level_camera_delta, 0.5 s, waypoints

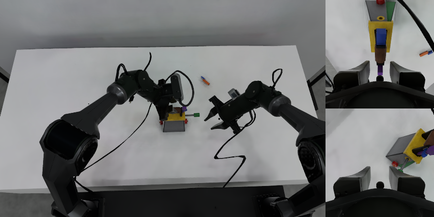R 160 800 271, -50 86 -10, -59 -25 77, 31. L 22 766 321, 50 87 1, -3 1 100, 35. Camera 954, -2 93 38, 100 2 0

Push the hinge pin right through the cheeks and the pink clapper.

R511504550478541511499 L500500500500500500501
